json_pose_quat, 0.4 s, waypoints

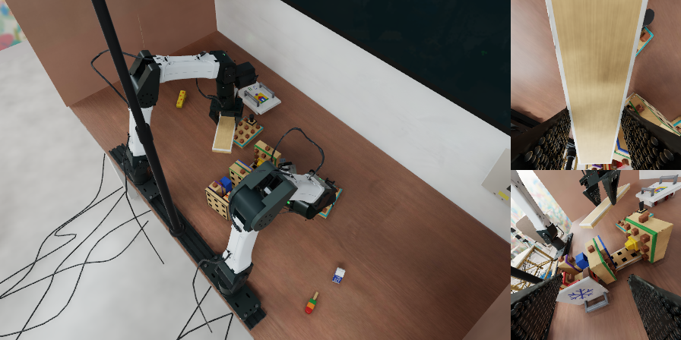R 262 -100 136, -7 94 -34, 88 -11 -46, 90. L 335 184 140, -2 1 -100, 69 -73 -1, 63. Camera -168 -549 1070, 38 44 -81, 76 -65 0
{"right": {"position": [0.262, -0.100, 0.136], "rotation": [0.504, -0.692, -0.439, -0.272], "gripper": 0.090}, "left": {"position": [0.335, 0.184, 0.140], "rotation": [0.005, -0.929, -0.371, 0.006], "gripper": 0.063}}

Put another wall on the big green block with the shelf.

{"right": {"position": [0.266, -0.095, 0.144], "rotation": [0.501, -0.667, -0.466, -0.295], "gripper": 0.091}, "left": {"position": [0.307, 0.117, 0.175], "rotation": [-0.011, -0.969, -0.247, -0.014], "gripper": 0.022}}
